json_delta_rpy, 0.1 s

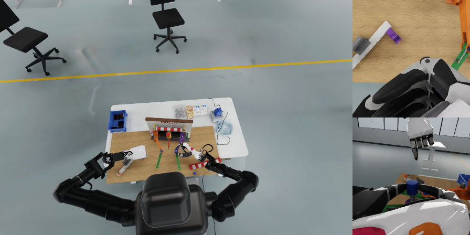R 338 -28 247, -19 98 -8, 98 20 9, 14, tips -24 126 187, -26 163 194, -32 130 140, -50 131 137, -69 135 136. L 313 199 226, 11 -4 -99, 11 -99 5, 22, tips 25 125 189, 26 169 194, 33 132 138, 50 134 137, 68 137 134. Camera 8 -25 1314, 49 -1 -87, -2 -100 0

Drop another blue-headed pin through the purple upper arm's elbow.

{"right": {"position": {"x": 0.1, "y": 0.0, "z": -1.5}, "grip": 0.00}, "left": {"grip": 0.28}}
